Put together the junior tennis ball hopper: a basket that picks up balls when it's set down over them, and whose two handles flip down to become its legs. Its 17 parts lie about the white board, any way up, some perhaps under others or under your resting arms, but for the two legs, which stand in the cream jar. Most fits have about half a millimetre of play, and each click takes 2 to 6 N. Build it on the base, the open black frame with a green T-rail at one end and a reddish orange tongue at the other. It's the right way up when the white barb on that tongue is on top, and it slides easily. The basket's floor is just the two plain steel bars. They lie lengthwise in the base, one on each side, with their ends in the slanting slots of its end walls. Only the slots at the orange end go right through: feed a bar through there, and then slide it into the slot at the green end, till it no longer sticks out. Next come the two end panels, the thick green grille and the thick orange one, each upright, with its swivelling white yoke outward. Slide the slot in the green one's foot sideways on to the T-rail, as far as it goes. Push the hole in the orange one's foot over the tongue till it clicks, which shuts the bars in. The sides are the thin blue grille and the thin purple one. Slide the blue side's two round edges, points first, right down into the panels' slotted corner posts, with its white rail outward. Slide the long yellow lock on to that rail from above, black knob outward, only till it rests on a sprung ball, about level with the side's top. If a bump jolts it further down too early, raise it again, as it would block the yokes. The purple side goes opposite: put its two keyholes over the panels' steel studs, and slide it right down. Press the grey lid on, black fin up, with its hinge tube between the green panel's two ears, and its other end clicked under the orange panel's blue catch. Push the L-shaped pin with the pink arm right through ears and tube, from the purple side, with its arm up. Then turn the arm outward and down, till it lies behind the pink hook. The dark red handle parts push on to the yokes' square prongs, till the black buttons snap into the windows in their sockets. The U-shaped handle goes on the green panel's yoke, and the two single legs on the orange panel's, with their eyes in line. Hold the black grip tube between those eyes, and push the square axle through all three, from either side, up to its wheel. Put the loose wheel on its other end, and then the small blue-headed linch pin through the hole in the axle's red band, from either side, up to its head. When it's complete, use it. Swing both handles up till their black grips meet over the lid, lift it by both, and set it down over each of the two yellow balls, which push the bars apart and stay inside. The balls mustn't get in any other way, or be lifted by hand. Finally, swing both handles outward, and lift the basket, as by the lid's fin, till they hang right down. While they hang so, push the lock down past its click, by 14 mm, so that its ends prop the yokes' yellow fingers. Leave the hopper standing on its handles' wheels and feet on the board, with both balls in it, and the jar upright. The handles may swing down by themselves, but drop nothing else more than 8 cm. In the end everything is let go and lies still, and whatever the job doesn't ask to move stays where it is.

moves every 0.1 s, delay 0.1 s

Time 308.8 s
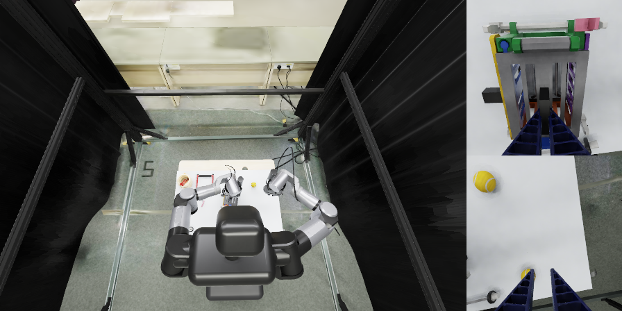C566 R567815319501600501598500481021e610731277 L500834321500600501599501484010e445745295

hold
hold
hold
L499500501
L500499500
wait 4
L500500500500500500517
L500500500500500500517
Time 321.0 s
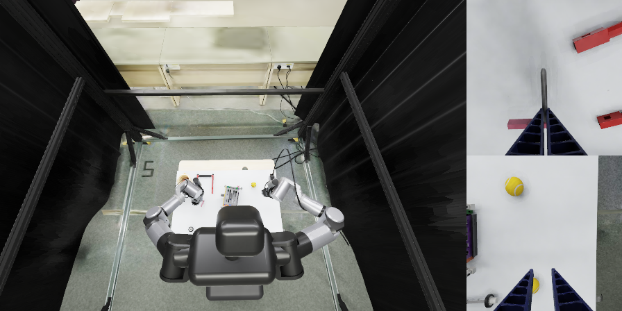C566 R561814320490598520600510501024e615728269 L444852318504600496534503594006e407752273

R478496496512488505500 L509490500491487495496
R475496496512487505500 L510489500491486495496
R474496494512487505500 L512487500490486494496
R472496494512487505500 L513486499490486494496
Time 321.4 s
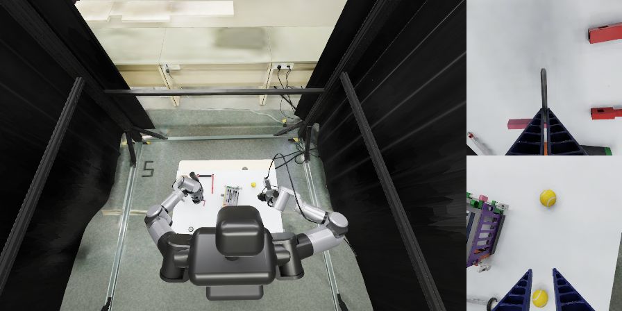C566 R551812319477591535596516522025e618728263 L447847317514598484515514598006e409752276

R472496494512487505500 L515485500490486494496
R470496494512487506500 L516484499490486494496
R469497493512487506500 L516484499491486494496
R468496493512488505500e497517484 L517483498491486494496
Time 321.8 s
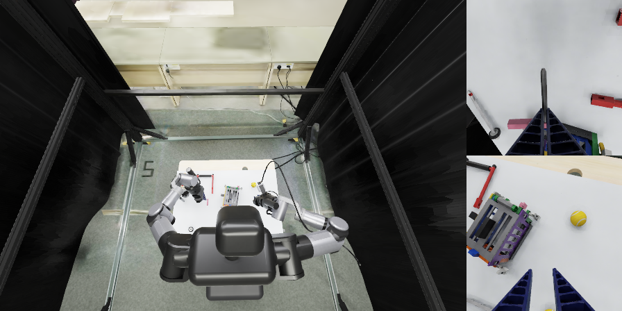C566 R539810317462581545588517543025e619731257 L453841316527593474497527596006e411752278

R468496493511488505500e495518485 L518482498490486494496
R468495495512487506500 L519482497490487494496
R470496496512488505500 L519482498490487494496
R471498494511488505500 L519482498490487494496
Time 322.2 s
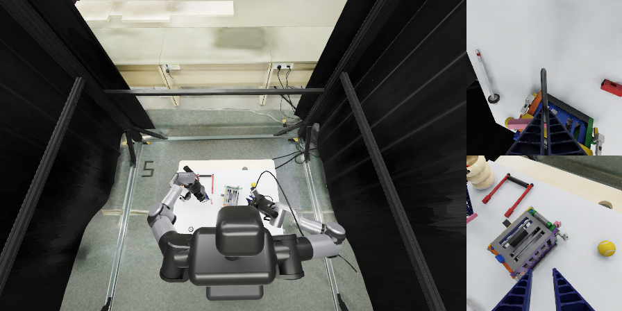C566 R526808315447568550577514562025e617737251 L461835315541586469481542589006e412752278

R471497494512488505500 L518482498490486494496
R474498495512488505500 L517482497490486494496
R474497495512487505500 L517482496490487493496
R477498496512488505500 L517483496490487493496
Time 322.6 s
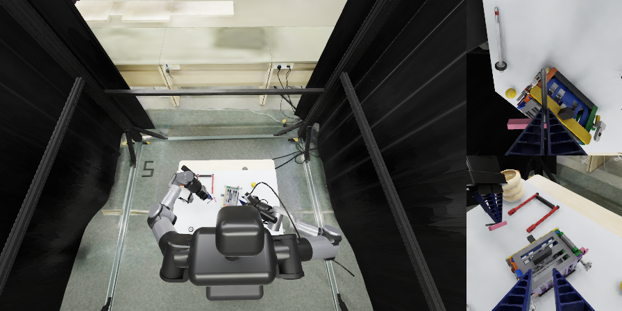C566 R513805313432553550563507577025e615742249 L468827314555577467468556576006e412753277

R477498497512488505500 L517484496490486494496
R480499497512488504500 L516484497491487494496
R482498498513488504500 L515485498491487494496
R485499498513487505500 L512487499490486494496
